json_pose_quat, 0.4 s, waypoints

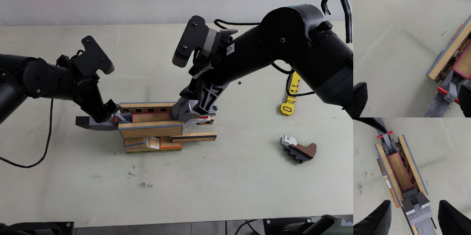R 283 -44 298, 21 49 -85, 94 -35 3, 47. L 317 152 213, 41 -29 -86, -78 -60 -17, 98. Camera 4 0 717, 44 -3 -90, -2 -100 2
{"right": {"position": [0.283, -0.044, 0.298], "rotation": [0.147, -0.788, -0.550, -0.235], "gripper": 0.047}, "left": {"position": [0.317, 0.152, 0.213], "rotation": [0.037, 0.857, -0.445, 0.258], "gripper": 0.098}}

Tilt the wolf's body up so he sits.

{"right": {"position": [0.282, -0.104, 0.342], "rotation": [0.116, -0.854, -0.413, -0.294], "gripper": 0.062}, "left": {"position": [0.303, 0.112, 0.201], "rotation": [0.065, 0.790, -0.575, 0.204], "gripper": 0.099}}
